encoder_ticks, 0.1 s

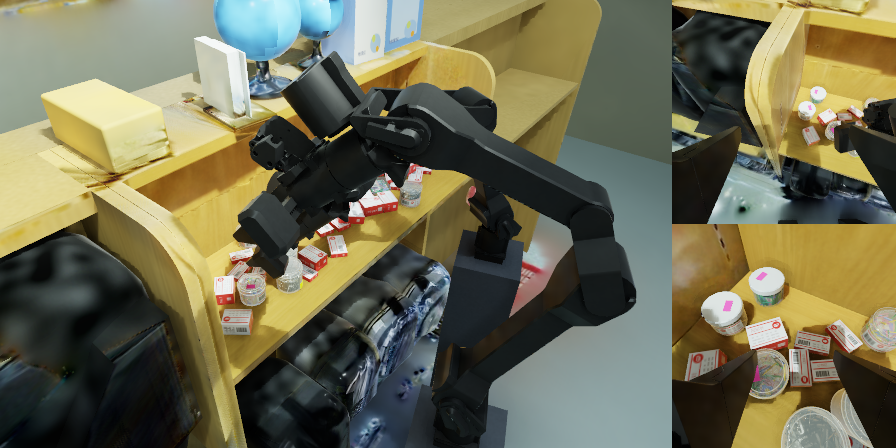R joints 40 112 75 -9 21 21, 430 51 97, 73 14 -67, 18 -98 0, 61. L joints 3 65 86 -61 2 3, 297 241 345, 77 1 -64, 0 -100 -1, 86. Camera 35 667 697, 28 -75 -60, -94 -35 0
2505,3324,2901,1949,2292,2286,61,2084,2783,3024,1354,2071,2078,86

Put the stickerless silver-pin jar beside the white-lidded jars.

2484,3299,2879,1949,2284,2280,61,2084,2783,3024,1354,2071,2078,86
